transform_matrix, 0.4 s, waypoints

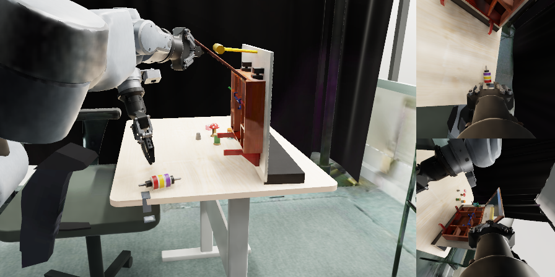R 476 180 341, 59 80 -14, 8 11 99, 0. L 339 163 73, 24 -43 -87, 19 -86 47, 40. Camera 350 -734 406, 15 94 -30, 99 -15 0
right matrix: -0.805 0.082 0.588 0.476 0.593 0.112 0.797 0.180 -0.001 0.990 -0.138 0.341; gripper: 0.000
left matrix: 0.953 0.185 0.239 0.339 0.275 -0.861 -0.429 0.163 0.127 0.474 -0.871 0.073; gripper: 0.040

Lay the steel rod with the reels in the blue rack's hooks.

right matrix: -0.805 0.081 0.588 0.476 0.593 0.111 0.797 0.180 -0.001 0.990 -0.138 0.341
left matrix: 0.960 0.242 0.138 0.320 0.279 -0.834 -0.476 0.151 0.000 0.496 -0.868 0.056
